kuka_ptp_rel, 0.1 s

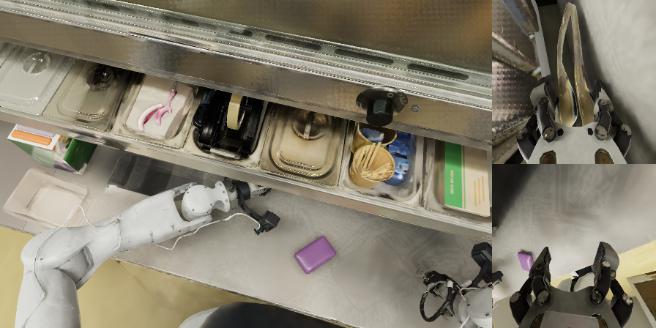R joints -86 48 74 -130 85 31 11, 338 -368 97, 32 -2 -95, -57 -80 -17, 83. L joints 36 -51 -17 -88 130 5 5, 527 13 56, 58 -79 -20, -4 21 -98, 67. Camera 182 27 864, 41 11 -91, 26 -97 0

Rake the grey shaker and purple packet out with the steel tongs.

R: GRIP(84.3)
L: PTP_REL {A1 0.75, A2 1.24, A3 -0.65, A4 -0.53, A5 -0.46, A6 0.30, A7 -1.61}
L: GRIP(28.4)
